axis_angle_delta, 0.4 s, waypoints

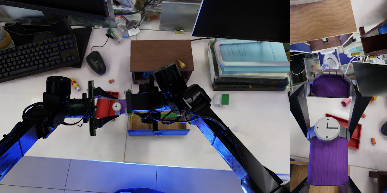R 367 38 133, 10 65 -75, 96 15 26, 46. L 355 108 132, 24 -86 -45, 96 15 23, 53. Camera 145 -5 769, 37 3 -93, 7 -100 0

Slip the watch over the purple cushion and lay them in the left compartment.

right position: -0.1 0.2 0.1; rotation: 0.67 -0.67 0.32 0.1; gripper: 0.0
left position: 0.2 -1.1 0.2; rotation: 0.46 -0.82 -0.33 0.2; gripper: 1.1
